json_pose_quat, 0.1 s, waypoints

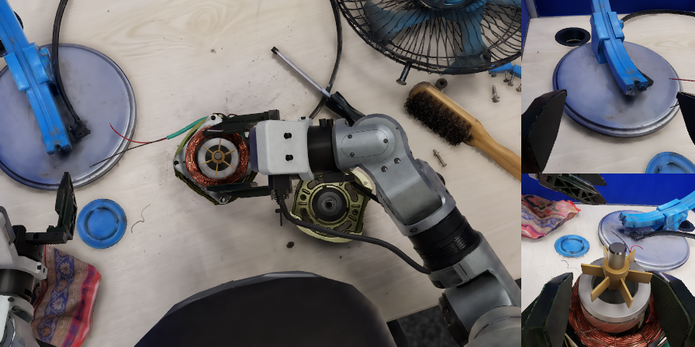R 257 18 103, 21 94 -28, 98 -18 13, 52. L 285 225 83, 93 -22 -31, -21 -98 5, 82. Camera 113 5 709, 19 -5 -98, -25 -97 0
{"right": {"position": [0.257, 0.018, 0.103], "rotation": [0.342, -0.589, -0.542, -0.492], "gripper": 0.052}, "left": {"position": [0.285, 0.225, 0.083], "rotation": [0.082, 0.806, -0.073, 0.582], "gripper": 0.082}}

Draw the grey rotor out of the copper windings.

{"right": {"position": [0.256, 0.018, 0.103], "rotation": [0.340, -0.589, -0.542, -0.493], "gripper": 0.028}, "left": {"position": [0.285, 0.225, 0.084]}}
